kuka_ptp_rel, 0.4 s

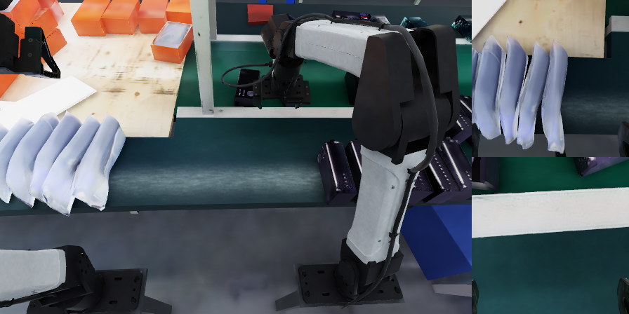R joints 16 117 95 -53 9 17, 442 -161 88, 29 -8 -95, -6 -100 7, 97. L joints 13 77 99 -84 5 10, 277 311 313, 48 2 -88, 3 -100 0, 98. Camera -64 -7 563, 57 -5 -82, -4 -100 3

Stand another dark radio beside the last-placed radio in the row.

R: PTP_REL {A1 3.39, A2 4.76, A3 3.68, A4 6.21, A5 3.36, A6 4.04}
R: GRIP(97.8)
